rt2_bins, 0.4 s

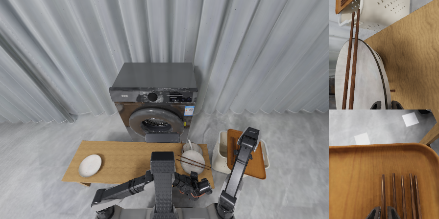R 262 -563 394, -17 6 -98, 33 94 0, 3. L 149 -184 444, 68 -15 -71, -69 16 -70, 7. Camera -90 -29 1393, 66 2 -75, 0 -100 -3

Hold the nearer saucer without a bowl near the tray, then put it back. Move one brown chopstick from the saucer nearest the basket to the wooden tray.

0 128 128 122 128 128 128 255 128 128 128 128 128 128 255
